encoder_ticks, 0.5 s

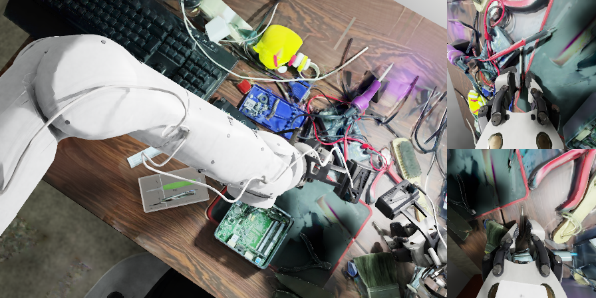R joints -28 -42 15 -77 -22 -38 57, 430 -224 20, -1 38 -92, 90 -39 -18, 15. L joints -4 -87 45 -77 14 14 -20, 477 -34 22, 46 -33 -82, -89 -19 -42, 17. Camera 221 20 894, 20 13 -97, 54 -84 0
1732,1574,2224,1177,1794,1614,2702,15,1999,1054,2563,1173,2210,2212,1820,17

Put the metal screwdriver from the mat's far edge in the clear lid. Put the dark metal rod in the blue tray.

1722,1559,2220,1193,1777,1617,2686,16,2021,1037,2565,1216,2210,2198,1827,18
